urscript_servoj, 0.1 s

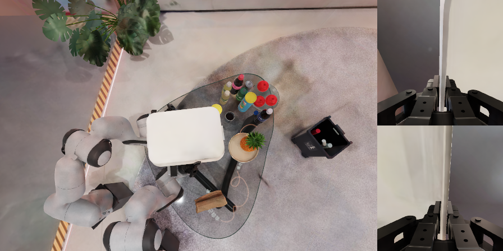R joints 58 44 -20 -120 -122 47 102, 549 -19 384, 39 -20 90, -65 -75 12, 6. L joints 27 48 -18 -109 -128 50 125, 650 220 387, 25 -35 90, -65 -75 -10, 5. Camera 480 -28 1383, 16 15 -97, 68 -73 0
servoj([1.0116, 0.7609, -0.3544, -2.0895, -2.1296, 0.8141, 1.7812]) # right
rq_move(238) # right
servoj([0.4655, 0.8399, -0.3134, -1.8968, -2.2388, 0.8642, 2.1859]) # left
rq_move(240) # left

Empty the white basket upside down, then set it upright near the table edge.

servoj([1.0128, 0.7534, -0.3533, -2.0943, -2.1281, 0.8156, 1.7811]) # right
rq_move(254) # right
servoj([0.4678, 0.8339, -0.3108, -1.9045, -2.2363, 0.8702, 2.1857]) # left
rq_move(254) # left
